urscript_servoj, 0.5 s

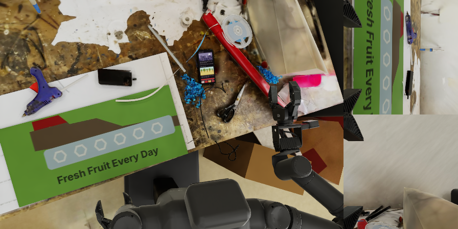R joints 100 -70 -78 -155 -174 -41 22, 459 -350 283, 100 8 1, 1 0 -100, 106. L joints 97 18 -6 -109 -4 -70 37, -6 301 77, 92 27 -26, 29 -96 1, 100. Camera 299 200 1066, 3 -16 -99, 0 -99 16
servoj([1.7398, -1.2141, -1.3659, -2.6981, -3.0308, -0.7227, 0.3772]) # right
rq_move(4) # right
servoj([1.6994, 0.3073, -0.1132, -1.8949, -0.0614, -1.2154, 0.6371]) # left
rq_move(18) # left

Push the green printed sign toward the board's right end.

halt
